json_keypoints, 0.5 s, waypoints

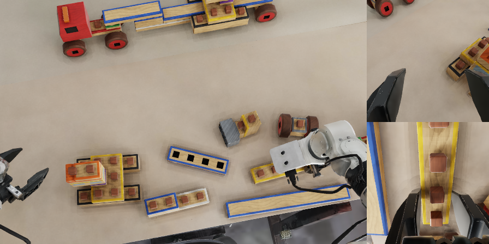R 258 -260 21, -1 0 -100, 99 16 -1, 31. L 287 282 120, 65 -56 -51, -65 -76 0, 62. Camera 70 17 929, 31 -3 -95, -10 -100 0
{"right": {"points": [258.9, -259.1, 141.4, 233.0, -263.7, 21.6, 283.2, -255.4, 21.2]}, "left": {"points": [208.7, 348.9, 181.0, 260.4, 250.6, 119.9, 313.6, 312.4, 120.0]}}

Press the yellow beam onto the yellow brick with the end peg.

{"right": {"points": [261.1, -258.5, 173.9, 250.5, -260.4, 54.0, 270.2, -257.1, 53.8]}, "left": {"points": [208.6, 349.0, 181.1, 260.2, 250.6, 120.0, 313.6, 312.6, 120.1]}}
